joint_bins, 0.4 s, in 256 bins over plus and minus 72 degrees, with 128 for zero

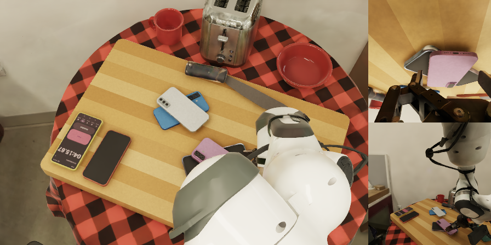R joints -40 50 23 -109 36 143 -135, 567 -58 78, 10 62 -78, -99 16 0, 88. Camera 98 -146 1146, 43 21 -88, 44 -90 0

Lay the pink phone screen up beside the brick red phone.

128 128 128 128 128 128 128 255
